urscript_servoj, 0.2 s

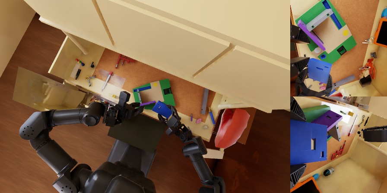R joints -40 -59 53 -117 -22 11 24, 486 -52 145, 44 81 -38, 83 -21 52, 86. L joints -114 65 -107 -129 155 17 46, 443 85 224, 46 -46 -76, -16 -88 45, 30. Camera 413 46 1126, 11 4 -99, 38 -93 0
servoj([-0.6914, -1.0260, 0.9273, -2.0352, -0.3911, 0.1852, 0.4162]) # right
rq_move(23) # right
servoj([-1.9847, 1.1327, -1.8610, -2.2570, 2.6982, 0.2907, 0.7986]) # left
rq_move(175) # left

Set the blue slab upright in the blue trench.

servoj([-0.6778, -1.0282, 0.9419, -2.0515, -0.3461, 0.1468, 0.4047]) # right
rq_move(133) # right
servoj([-1.9815, 1.1549, -1.8616, -2.2399, 2.6699, 0.3493, 0.7359]) # left
rq_move(174) # left
